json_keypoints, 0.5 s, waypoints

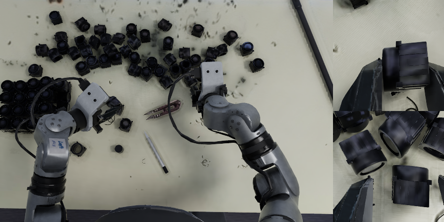R 356 -95 27, 59 6 -80, 8 -100 -2, 49. L 302 136 54, 52 -56 -65, -73 -68 0, 27. Camera 117 -1 731, 24 0 -97, 2 -100 0
{"right": {"points": [284.6, -102.5, 122.9, 353.2, -61.1, 27.2, 358.4, -129.4, 25.9]}, "left": {"points": [239.7, 203.3, 132.0, 284.4, 120.5, 53.9, 318.7, 152.3, 53.8]}}

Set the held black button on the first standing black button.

{"right": {"points": [287.0, -102.9, 111.6, 356.0, -64.1, 15.9, 361.0, -128.4, 15.1]}, "left": {"points": [239.4, 200.8, 119.6, 285.2, 119.0, 41.6, 316.7, 148.2, 41.4]}}
